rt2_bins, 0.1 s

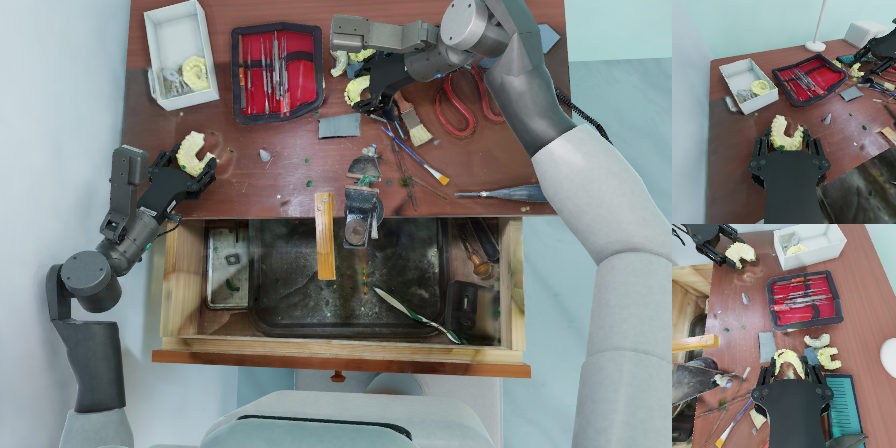R 524 25 46, 4 64 -77, 100 -6 -1, 45. L 423 296 42, 80 -33 -49, -38 -92 0, 57. Camera 166 -68 952, 16 14 -98, 1 -99 -14

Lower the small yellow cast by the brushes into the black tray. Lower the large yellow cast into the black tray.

0 127 129 127 129 128 128 113 128 128 128 129 128 128 95
